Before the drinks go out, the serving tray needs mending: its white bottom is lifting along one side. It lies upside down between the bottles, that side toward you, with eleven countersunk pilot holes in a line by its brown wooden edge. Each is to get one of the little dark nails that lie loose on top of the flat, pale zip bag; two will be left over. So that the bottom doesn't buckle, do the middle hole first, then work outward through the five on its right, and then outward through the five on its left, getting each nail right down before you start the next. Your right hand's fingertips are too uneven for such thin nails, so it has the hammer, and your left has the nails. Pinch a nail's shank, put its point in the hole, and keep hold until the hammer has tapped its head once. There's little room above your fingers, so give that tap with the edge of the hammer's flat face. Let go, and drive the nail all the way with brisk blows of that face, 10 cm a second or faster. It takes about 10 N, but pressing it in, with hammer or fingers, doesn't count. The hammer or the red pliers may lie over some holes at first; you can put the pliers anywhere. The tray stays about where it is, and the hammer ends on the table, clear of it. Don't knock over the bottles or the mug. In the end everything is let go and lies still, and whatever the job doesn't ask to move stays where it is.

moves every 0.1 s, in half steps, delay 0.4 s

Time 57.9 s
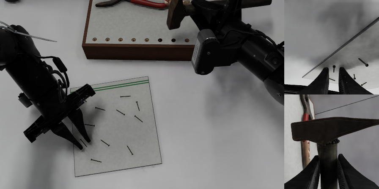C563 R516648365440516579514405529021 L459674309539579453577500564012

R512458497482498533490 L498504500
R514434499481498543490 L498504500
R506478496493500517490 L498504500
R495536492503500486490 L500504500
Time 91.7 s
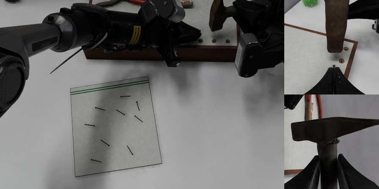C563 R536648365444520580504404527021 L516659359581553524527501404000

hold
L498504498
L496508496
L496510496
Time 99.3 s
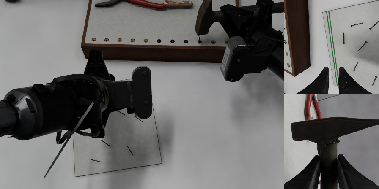C563 R529651362444520580507405529021 L470658330492586551493550414011

R516434505483500543490 L488506479470496534500
R506466504497500516490 L493510480468494532500
R496514500507498485490 L497512482466494531500
R490556497515498461490 L501514484468494524500
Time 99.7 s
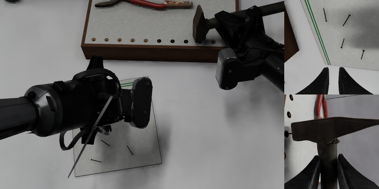C563 R528652362443520580507404528021 L464660326470587540482536408011

R487578493515498455490 L503516486471494518500
R496526498507500483490 L505518492481494509500
R506482504495500512490 L508518495488496505500
R514460505482500531490 L512508501494496498500
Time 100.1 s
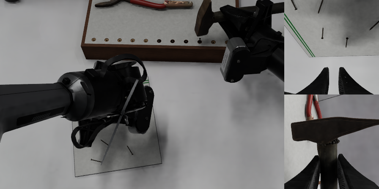C563 R529652362443520580507404529021 L461663323450584523479515403011

R516434505483498543490 L514500503498496496500
R508466503497498516490 L516494505500496494500
R498514500507498487490 L516494505500498494500
R490554497515498463490 L516494505500498494500
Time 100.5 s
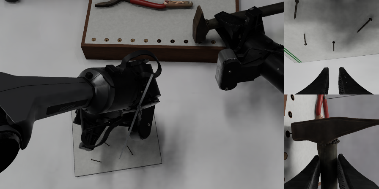C563 R528653362444520580507404528021 L459668321443581515480504402011

R485574493517498455490 L518494505499498492500
R494524498507500483490 L514494503500498494500
R506482504495500510490 L508496501
R514462505482500531490 L504496502
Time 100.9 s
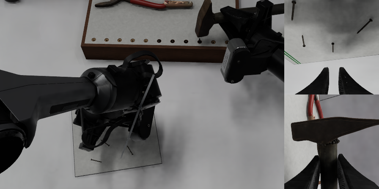C563 R529653362443520580507405529021 L460667321444581515480504402011

R516436505483498543490
R508468503497498516490
R498514500507498487490
R490552497515498463490
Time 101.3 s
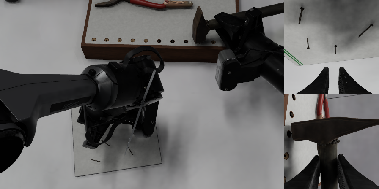C563 R528653362444520580507404528021 L461667321445582514480504402011

R486566495515500459490
R488552495512500467490
R498524498503500484490
R504514502492498497490
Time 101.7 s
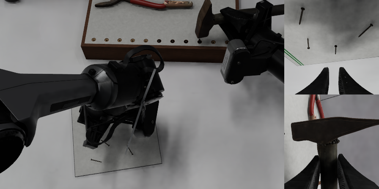C563 R529653362443520580507405529021 L461667322445582514481504402011

R508508503488498503490
R506500504488498505490
R506494504490500505490
R504488506494500504490
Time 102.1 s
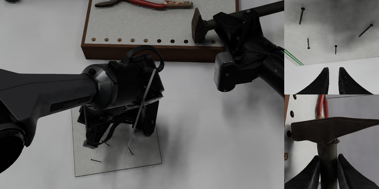C563 R527653362445518582500402521021 L461667322445582514481504402011

R504482506496500506490
R505476508498498506490
R505470510501498508490
R505468510503500508490
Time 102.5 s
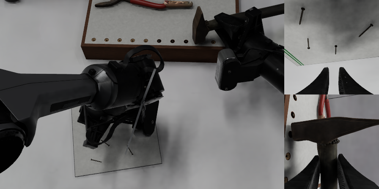C563 R528654362444521580503404527021 L461667322445583514481504402011

R503470510504500506490
R503472510
R503476510
R503476510
